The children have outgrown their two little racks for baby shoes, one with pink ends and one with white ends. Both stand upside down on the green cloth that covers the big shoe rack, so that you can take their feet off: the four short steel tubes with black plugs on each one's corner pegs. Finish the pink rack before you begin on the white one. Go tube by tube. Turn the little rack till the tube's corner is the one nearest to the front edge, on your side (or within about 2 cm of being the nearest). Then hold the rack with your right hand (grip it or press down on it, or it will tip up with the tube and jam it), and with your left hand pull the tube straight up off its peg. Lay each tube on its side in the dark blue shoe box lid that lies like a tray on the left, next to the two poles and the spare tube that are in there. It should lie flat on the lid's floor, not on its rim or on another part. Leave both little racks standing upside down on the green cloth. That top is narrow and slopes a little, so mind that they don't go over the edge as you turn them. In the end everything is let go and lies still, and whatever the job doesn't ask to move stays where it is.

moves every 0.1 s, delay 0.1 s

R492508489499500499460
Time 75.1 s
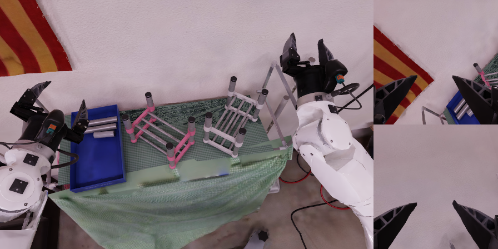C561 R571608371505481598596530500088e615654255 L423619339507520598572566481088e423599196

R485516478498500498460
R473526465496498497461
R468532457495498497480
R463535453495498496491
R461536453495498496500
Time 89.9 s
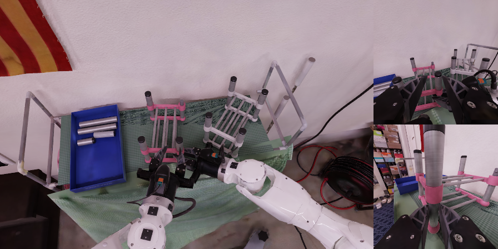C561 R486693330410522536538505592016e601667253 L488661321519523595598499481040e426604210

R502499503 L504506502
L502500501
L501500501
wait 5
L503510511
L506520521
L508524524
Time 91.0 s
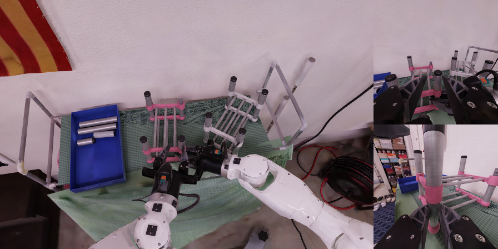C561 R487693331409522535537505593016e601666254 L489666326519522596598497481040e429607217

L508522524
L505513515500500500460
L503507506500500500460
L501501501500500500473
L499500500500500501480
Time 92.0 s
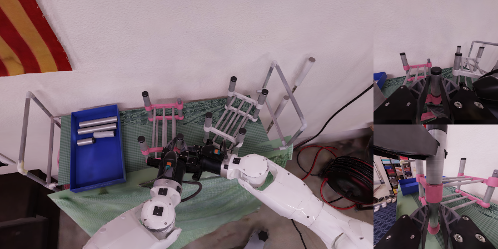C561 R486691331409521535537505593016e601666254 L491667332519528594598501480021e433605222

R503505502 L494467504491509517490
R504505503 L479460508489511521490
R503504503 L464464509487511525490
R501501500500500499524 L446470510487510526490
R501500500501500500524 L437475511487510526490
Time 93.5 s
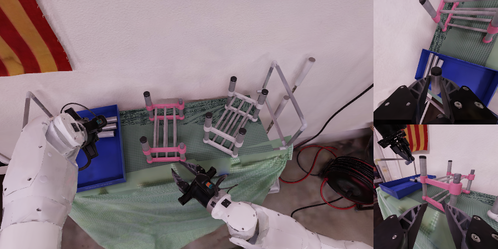C561 R486690318436524574576502565039e599677243 L422669339495586552544548424021e446598231

R425502496499528500500 L450554496486508521490
R451502510499524499500 L470547497487508518490
R470502510499518499500 L485536498489506515490
R490501509500510500500 L495518500494504509490
R495500501 L499507500498502503490
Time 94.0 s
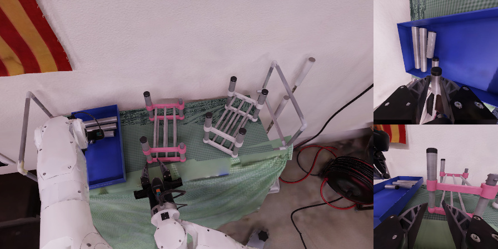C561 R465691321473525593596501528039e559678238 L407688338475590537520542411021e452614242

L498499500
L497499500
L497499500
L497499499
L498500499
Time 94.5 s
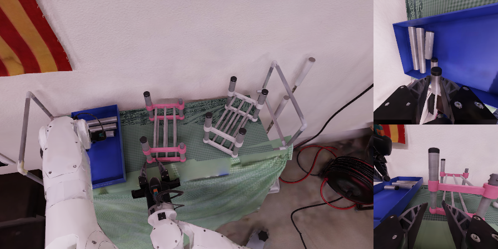C561 R465691321473525593596501527039e557677238 L407688338475589537519542411021e453615242

hold
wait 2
R495502513 L500512499
R491504525 L501524499
R491504529 L502531497
R491504526 L502529498
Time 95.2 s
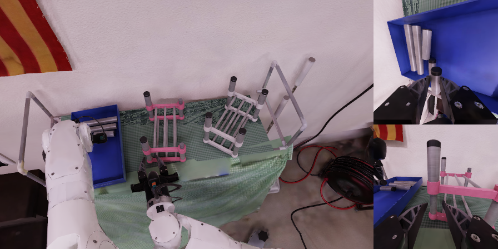C561 R463692327473525593596501527039e554674240 L406693338474589537519543411021e453617243

R494502516500500499460 L502517500500500500514
R497499507500500499460 L502508501500500500509
R498499501500499500474e501495505 L503502501500500499507
R499499500500499501484e502497505 L503501501
R499499500500499500484 L503500501
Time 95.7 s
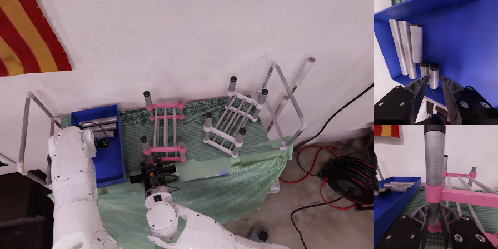C561 R461693333473525593596501528016e550670242 L406699338474589537519542411030e453621243

R499499500500500500484 L503500501
L503501501
L502500501
hold
hold
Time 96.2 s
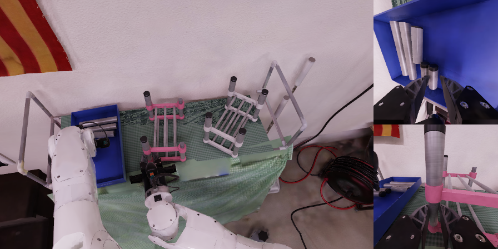C561 R461693333473525593596501527016e554670243 L406699338475589537519542411030e453620243

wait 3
R503498497500494500490 L500487500
R508497495500489501490 L500473500
R516498494500482502490 L499464501
R519498493500477502490 L497466500
R524499494501475501490 L496481499
R524499495501475501490 L496493499
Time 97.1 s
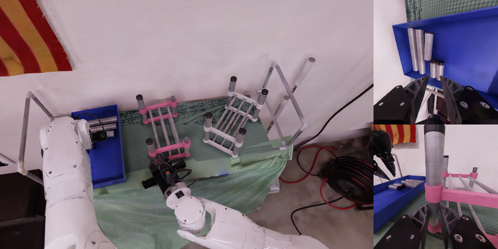C561 R467693329442524578581503559016e575674248 L407686338475589537519542411030e453615242

R524498497500475501490 L497500498
R523497498500474502490 L497500498
R523498501501476502490 L497499498
R523499503501478501490 L497499498
R518500505500483500490 L497500499
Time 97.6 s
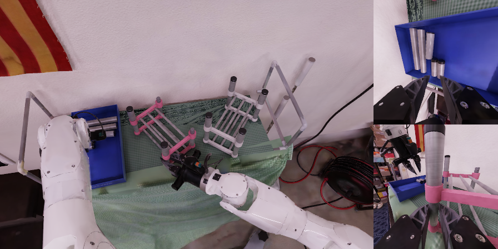C561 R475693326414522547549505587016e595669253 L407686338475589537519542411030e453614242

R513500505500488500490
R507500503500496500522
R504500502500502500522
R501500500500512500518
R500502500500520499500
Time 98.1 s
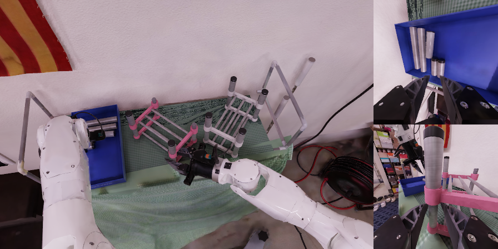C561 R480692329412522543544504589036e597667254 L407686338475589537519542411030e453614242

R498502495499526499500
R498501497500532499500
R496501495500533499500
R496501496499533499500
R499501499499534499500
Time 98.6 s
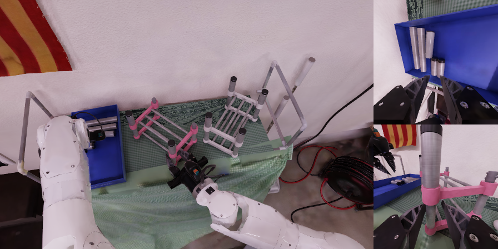C561 R482692330451524584587501550037e585676247 L407686338475589537519542411030e453613241

R501503500499534499500
R502504500499528499500 L512492496502499497511
R502505499499522499500 L523484493503498493511
R503504500499513499463 L538470489506497487507
R500501500499506500463 L548464487509495483500
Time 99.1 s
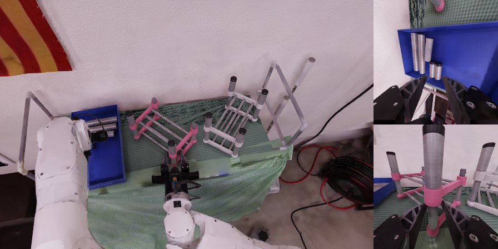C561 R483693330493525597600499507024e563678241 L414682335482590539526543414040e449604235

R502500502500503500476 L555462485510495479500
R502500501500501500484 L557462485511495477500
R507500502500495500484 L557466486512494476500
R512500503500490500484 L559469486512494475500
R518500506500482501490 L561474486512493473500
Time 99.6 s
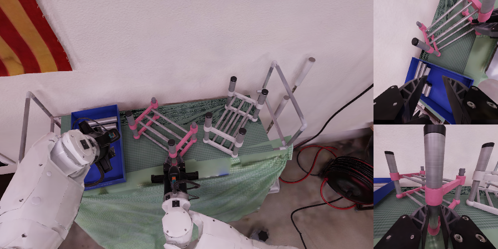C561 R485692331488525596599499512016e568677242 L442666327511583555552542426040e439590217

R520500507500477502490 L562476487513493472500
R525500511500475501490 L563483488513493472500
R524500513500475501490 L563487490512493472500
R522500514500476501490 L563494493512494472500
R520501514500477501490 L561500496512494472500
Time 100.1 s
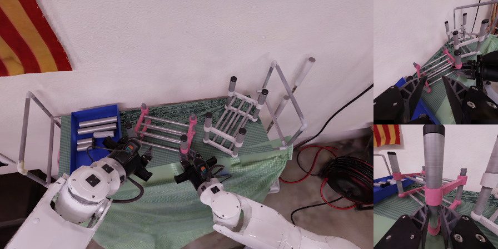C561 R491693334449525582585503552016e593677246 L470658323535558573577527442040e428594205

R515501512501483500490 L556510502511494472500
R512502511501489500490 L553516508510494473500
R506502506500494500490 L538521512506496480500
R504501504 L528522512504498486500
R503501502 L512512510502498493500
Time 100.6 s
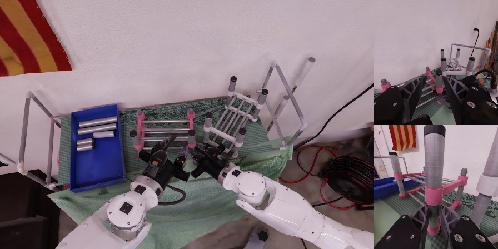C561 R495693338430523568570503571016e605671249 L493661328545522586589498454040e426606212

R503501501 L507508502
R503501501 L503499501
R502501501 L502498500
R502501501 L502499500
R502501501 L502499500
R501501501 L502499500
hold
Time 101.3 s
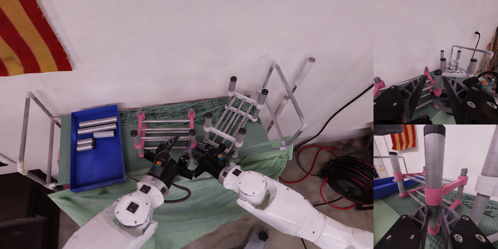C561 R496693338430524568570503571016e605671249 L495663329545522586589496454040e428609217

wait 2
L506510508
L511520517
L514524521
L514521521
L509512513500500500460
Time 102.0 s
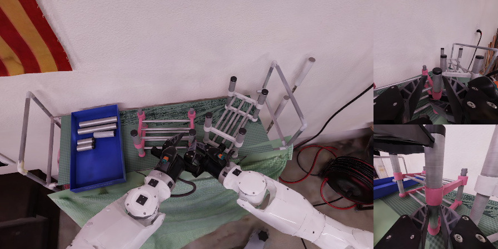C561 R496693338430524568570503571016e605671249 L500670336545522586589496454040e432611223

L504506506500501500460
L500501502500500500474
L500500501500500500480
L499491501500500500480
L499481502500500500480
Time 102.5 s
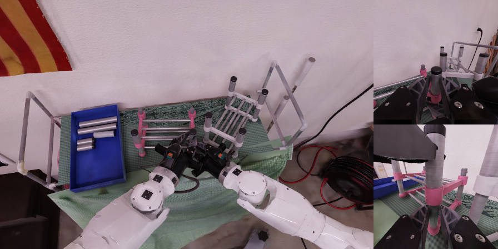C561 R496693339431524568571503571016e605671249 L501671337546523586589496454021e435611226

L499475502500501502490
L499472503500501503490
L490470499497504511490
L481474494492506518490
L457475491491507523490
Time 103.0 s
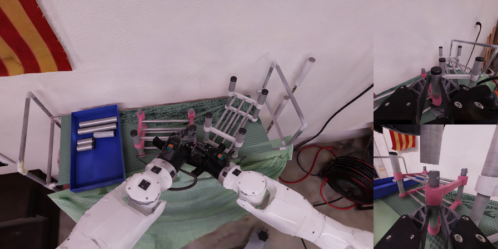C561 R496693338430524568570503571016e605671249 L498663335546538580585506448021e434603221

L442478487490508525490
R501500500500500500524 L429486488490506524490
R502500500500500500524 L430491490492505522490
R511496490500500500520 L428501491492504520490
R519491480 L430506492491505519490
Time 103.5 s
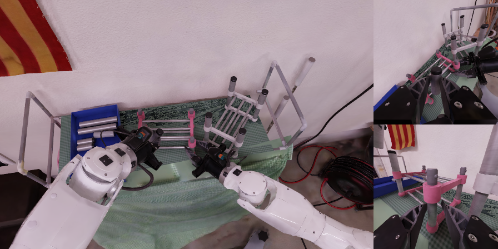C561 R498693337431524568571503571039e606671248 L467660328534569564569528433021e434592214

R517490475501502501500 L430511496491505519490
R510490473501504501500 L432514498491505520490
R481492468500505500500 L433521500491505520490
R459493467500506500500 L434524502491505519490
R434493472500505502500 L436530504490505520490
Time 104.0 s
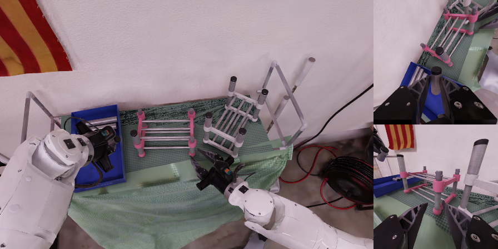C561 R496690324438525575577502563039e605673244 L434667328514586550550537422021e440594221

R427497483500506501500 L438533507489506521490
R426498498500506500500 L446539509487507524490
R427498508500506501500 L451544510486508526490
R445499516501506501500 L473538507488507521490
R461501517501504500500 L487531503491505517490
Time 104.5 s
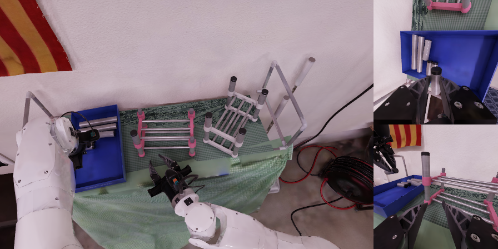C561 R463691325447524581584502554039e575676246 L408685332482593532525536410021e449607238

R482501512 L496515502496503509490
R493497504 L498505500499501503490
R498497500 L497499499
R498496500 L497499499
R498496500 L497499499
